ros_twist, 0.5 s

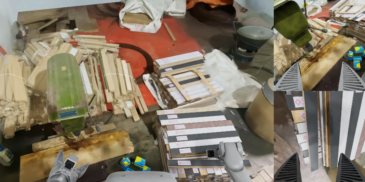R 454 -514 296, 35 -34 -87, 93 -1 37, 119. L 351 272 475, 78 0 -63, -30 -88 -37, 119. Camera -95 23 1355, 71 -3 -70, -1 -100 3

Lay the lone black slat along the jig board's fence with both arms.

right_twist: {linear: {x: 0.005, y: 0.001, z: -0.043}, angular: {x: 0.00, y: 0.26, z: 0.01}}
right_gripper: {position: 0.055}
left_twist: {linear: {x: 0.000, y: 0.000, z: 0.000}, angular: {x: 0.00, y: 0.00, z: 0.00}}
left_gripper: {position: 0.119}
